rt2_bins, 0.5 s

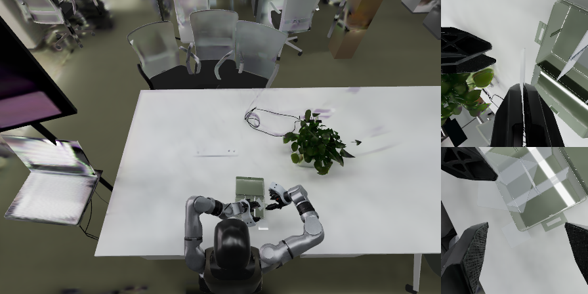R 264 -196 151, 1 59 -81, 79 -50 -35, 64. L 257 -133 152, 35 -69 -64, -2 68 -74, 1. Camera -89 29 1192, 55 1 -83, 0 -100 -2

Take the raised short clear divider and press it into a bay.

0 128 126 128 126 126 131 54 128 128 128 128 128 128 255
